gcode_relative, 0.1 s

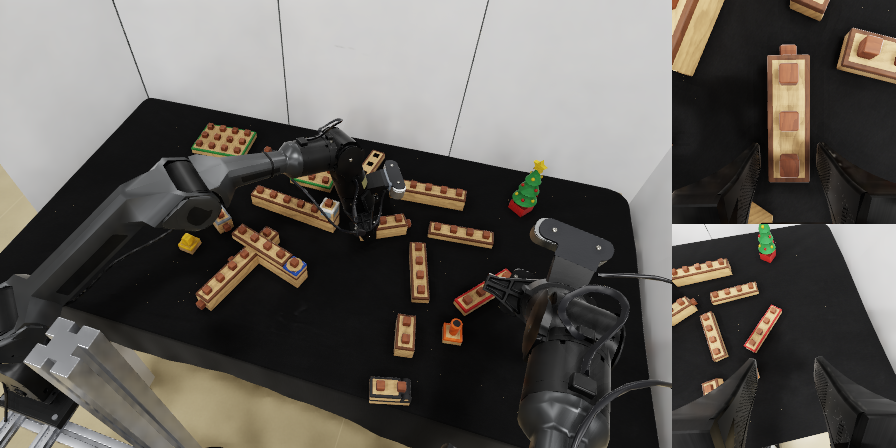R 234 -345 224, 66 -10 -75, -16 -99 -1, 47. L 433 -66 28, 13 -23 -97, -87 -49 0, 48. Camera -133 -193 736, 60 20 -77, 32 -95 0

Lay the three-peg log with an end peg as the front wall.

T1 G91 G1 X0.0 Y0.0 Z0.0 A0.0 B0.0 C0.0 S47.6
T2 G91 G1 X0.0 Y0.0 Z0.0 A0.0 B0.0 C0.0 S43.3
